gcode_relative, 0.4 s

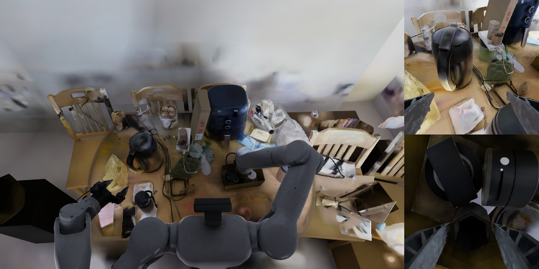R 374 -169 52, 0 0 -100, 47 -88 0, 47. L 249 403 305, 75 -32 -57, -37 -93 3, 83. Camera -148 17 1300, 55 2 -83, -1 -100 -2

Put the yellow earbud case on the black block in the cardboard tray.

T1 G91 G1 X-0.1 Y0.3 Z21.2 A0.0 B0.0 C0.0 S47.1
